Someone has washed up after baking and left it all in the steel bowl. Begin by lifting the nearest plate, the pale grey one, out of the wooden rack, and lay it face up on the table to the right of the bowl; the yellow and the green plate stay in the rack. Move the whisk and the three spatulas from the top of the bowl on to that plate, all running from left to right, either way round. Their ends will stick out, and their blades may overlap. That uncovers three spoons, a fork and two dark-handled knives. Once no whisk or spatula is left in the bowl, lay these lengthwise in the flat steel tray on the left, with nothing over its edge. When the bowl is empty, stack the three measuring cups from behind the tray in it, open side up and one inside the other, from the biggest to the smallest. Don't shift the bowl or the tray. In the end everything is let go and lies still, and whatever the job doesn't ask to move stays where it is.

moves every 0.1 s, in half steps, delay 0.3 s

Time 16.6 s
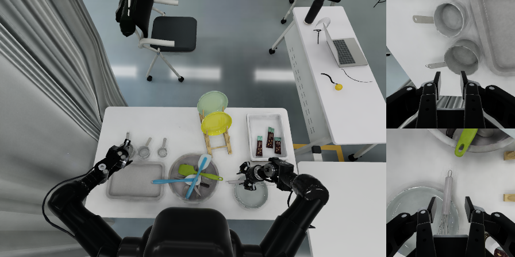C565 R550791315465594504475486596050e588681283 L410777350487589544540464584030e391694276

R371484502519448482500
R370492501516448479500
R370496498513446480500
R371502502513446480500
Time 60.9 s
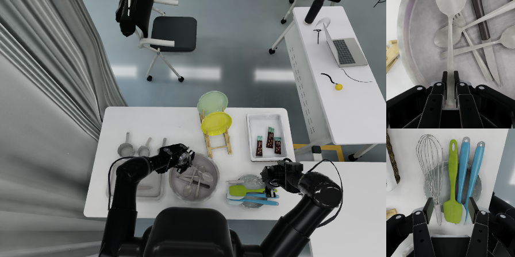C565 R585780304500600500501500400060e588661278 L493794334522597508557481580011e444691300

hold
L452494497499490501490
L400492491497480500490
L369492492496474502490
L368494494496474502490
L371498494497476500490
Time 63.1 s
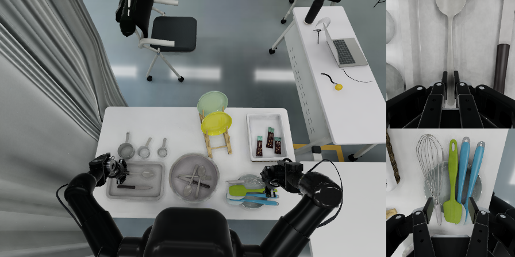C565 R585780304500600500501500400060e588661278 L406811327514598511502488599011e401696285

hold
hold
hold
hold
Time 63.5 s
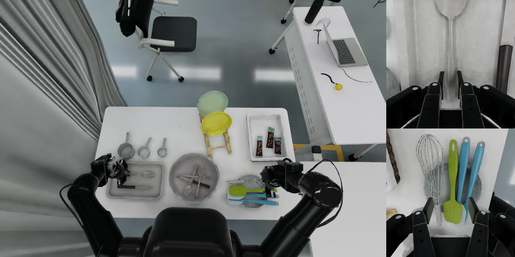C565 R585780304500600500501500400060e588661278 L406813327515598511502489599020e402698286

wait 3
L501462496
L501424493500504500500
L542422492504526501511
L586440486506544503511
L619458478504554501507
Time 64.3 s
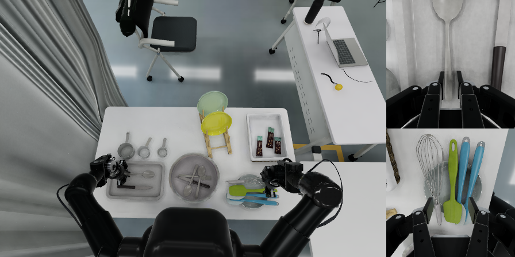C565 R585780304500600500501500400060e588661278 L406809325515598510503490599019e401694285

L621466480504558504500
L626474477503560503500
L628476475504560501500
L626480474504560501500
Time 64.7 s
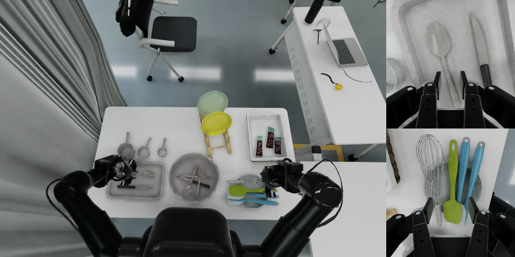C565 R585780304500600500501500400060e588661278 L422799321514599508533487593029e401683286

L627484472504562501500
L578492482501538501500
L529496491500512500500
hold
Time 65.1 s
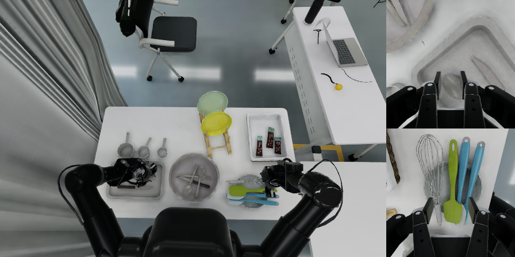C565 R585780304500600500501500400060e588661278 L447794316515599505569486571029e410679292

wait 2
L548496489501524501500
L595492478503550503500
L627492470504562501500
L627494470506562500500
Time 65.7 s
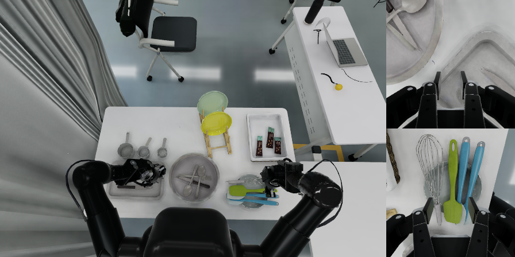C565 R585780304500600500501500400060e588661278 L455794315515599504578486561029e417679295

L626500468504562498500
L623504471503562500500
L619518470504560501500
L618528471506558500500
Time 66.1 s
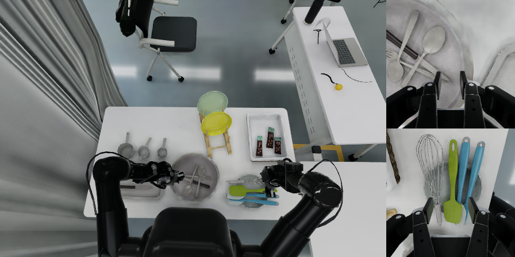C565 R585780304500600500501500400060e588661278 L478792310516599501596485525029e432679299

L578554476501536499500
L539574484500516497500e528580493
L508574488e503580494
L505564486
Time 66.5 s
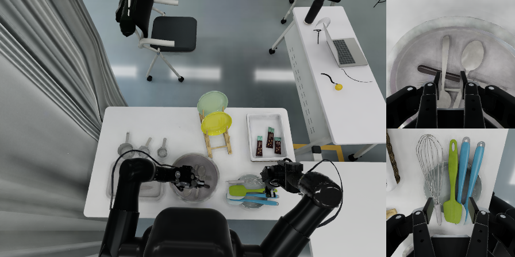C565 R585780304500600500501500400060e588661278 L502797305516599498597483484029e451686299

L507548490
L505538491
L504526493
L501518493
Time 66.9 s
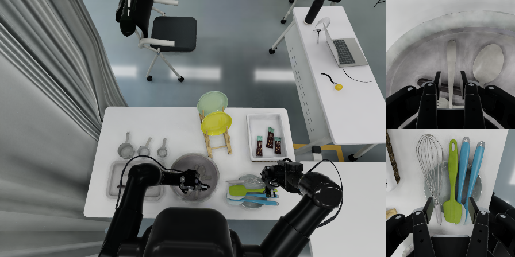C565 R585780304500600500501500400060e588661278 L503809304516599498597484482029e453697298

L501508496499500501470
L501504496499500501470
L503502497500500500482
L500502497500500500490
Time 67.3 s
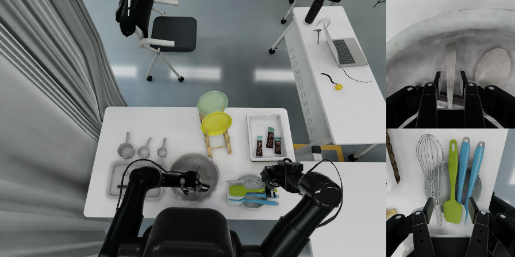C565 R585780304500600500501500400060e588661278 L504813304516599497597484482018e452704297

L500500497500500500490
L501500496499500499490
L500482497
L500464497
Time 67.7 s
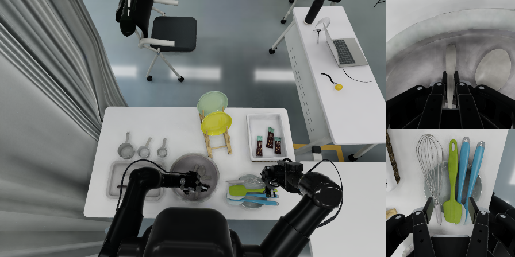C565 R585780304500600500501500400060e588661278 L504813304516599498597484482011e452704297

L502444504
L500434508
L500422508
L500414508
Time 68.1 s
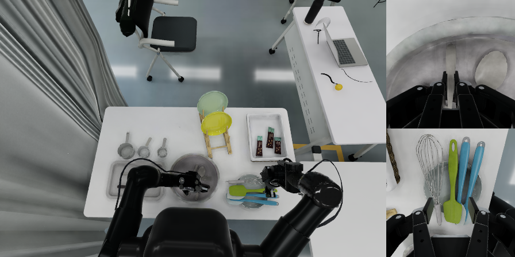C565 R585780304500600500501500400060e588661278 L504809302516599496597483482011e451701298

L501444511
L501478511e504474501
L499498504e508488500
L500498503
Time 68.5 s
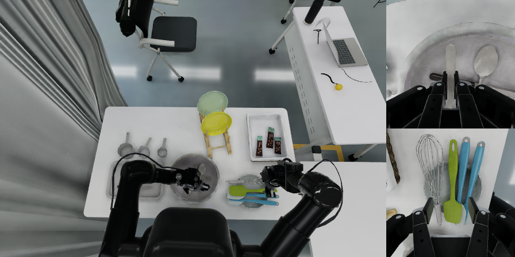C565 R585780304500600500501500400060e588661278 L504794303516599496597483482011e448691300

hold
hold
hold
hold
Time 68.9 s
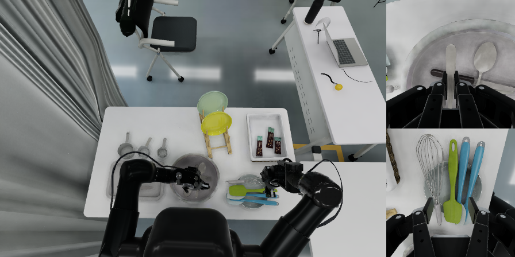C565 R585780304500600500501500400060e588661278 L504794303516599497597483482011e447688300

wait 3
L459496501497472506490
L418492498496446510490
L395492500496436510490
L397494498496434507490e445468499
L395498497498434509490e450466495
L397496504502436510490
L398502499500434506490
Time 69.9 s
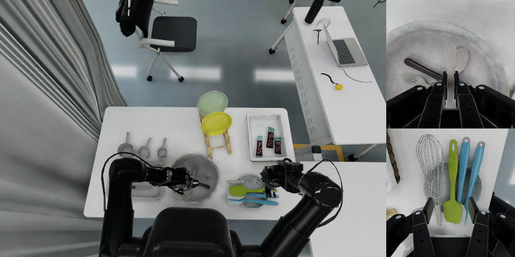C565 R585780304500600500501500400060e588661278 L488793303511599499598489519011e438686300

L395510497500434506490
L394516495500432506490e433502482
L395520494502432504490e434504478
L395522497504434504490
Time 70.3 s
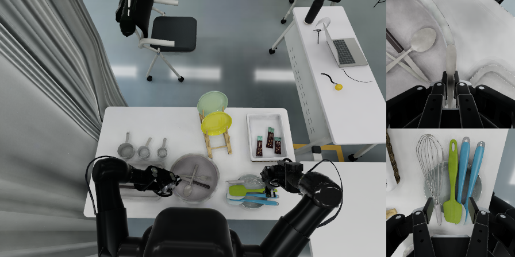C565 R585780304500600500501500400060e588661278 L468792303505600504579494562011e426683298

L395526494504434504490
L395534491504432504490
L393540493506432503490
L425556491503454503490e474532481
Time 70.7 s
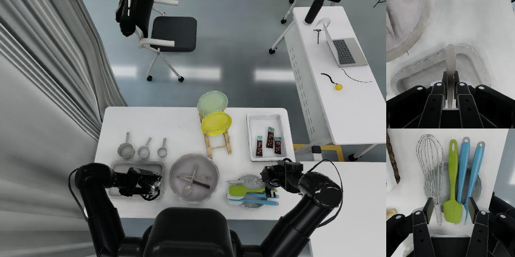C565 R585780304500600500501500400060e588661278 L447796303499600508541493591011e412685293

L459570492500476503490e509536502
L491560498
L498546496
L501524496499500499514
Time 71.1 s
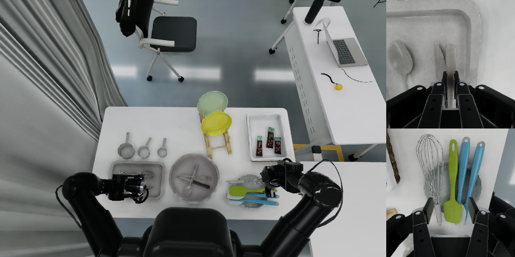C565 R585780304500600500501500400060e588661278 L430805302494599510504490599011e402691287

L501508496499500499509e509500505
L501502499499500499506e507496507
L503500503
L503500503
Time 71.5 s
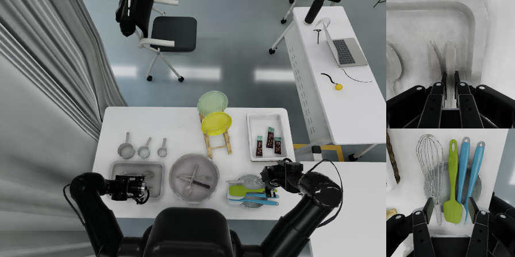C565 R585780304500600500501500400060e588661278 L429813302494599510502491600016e405696289

hold
hold
hold
hold
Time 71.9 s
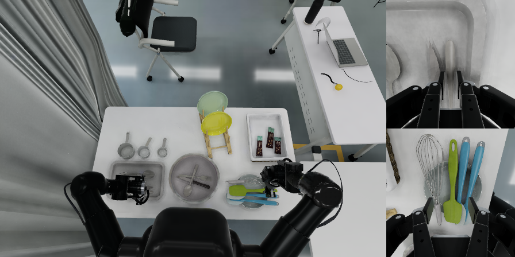C565 R585780304500600500501500400060e588661278 L429813302494599509503491600019e405695289

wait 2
L504462498
L508426500501498499500
L546422520507476493511
L580436537509456487511e507476507
L603454542509450481507e529490521
L609464547512448481500
L612474550510446480500
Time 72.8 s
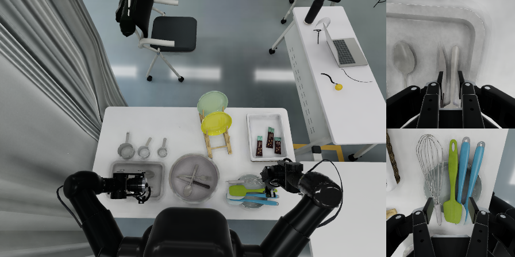C565 R585780304500600500501500400060e588661278 L435801303496599510489489599025e404689289

L610482543506446478500
L610490540505444477500e557518527
L614496541503444476500e567512528
L613496548505446477500
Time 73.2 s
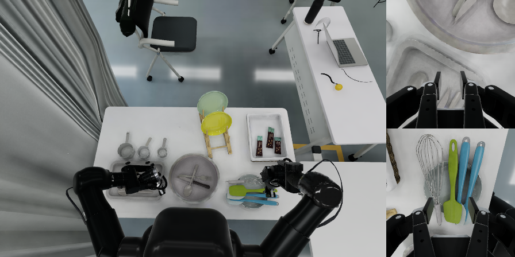C565 R585780304500600500501500400060e588661278 L458794313506598517450488586029e411691292

L617500547502446474500
L617506544500448473500
L616510548502448474500e590514511
L569508525502470486500
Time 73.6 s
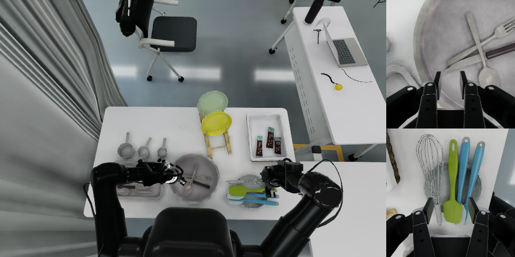C565 R585780304500600500501500400060e588661278 L480793321515596523417499556029e423694297

L523502505501494499500
hold
hold
hold
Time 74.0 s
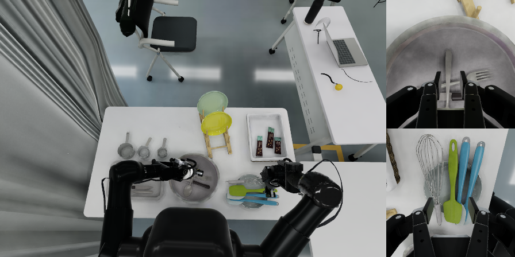C565 R585780304500600500501500400060e588661278 L498794328521594529406512531029e437696299

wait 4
L500528500
L501556501
L501570499
L503570497e509564484
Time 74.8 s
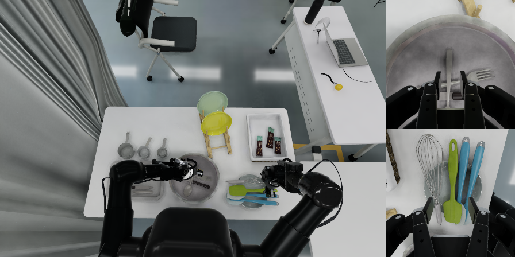C565 R585780304500600500501500400060e588661278 L498795328520594529406511531029e437696299

L504552498e505554486
L504540493
L507528501
L507526504
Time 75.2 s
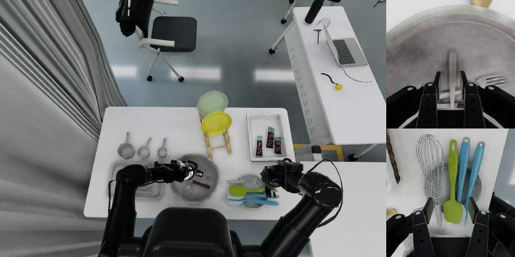C565 R585780304500600500501500400060e588661278 L498806330520593529406510532029e440705298

L504520501
L504514498e500520492
L503508497499500499471e494514495
L501506496497498497471
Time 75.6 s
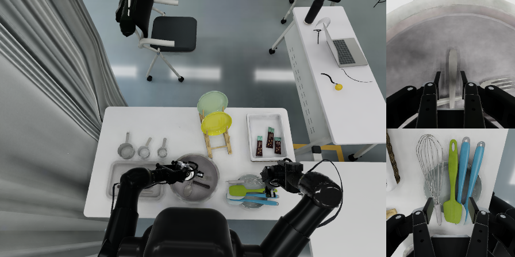C565 R585780304500600500501500400060e588661278 L499812330520594529405511531029e442710296

L500502497499500499482
L499500499500500500491
L499500499500500500491
L499502499500500500491
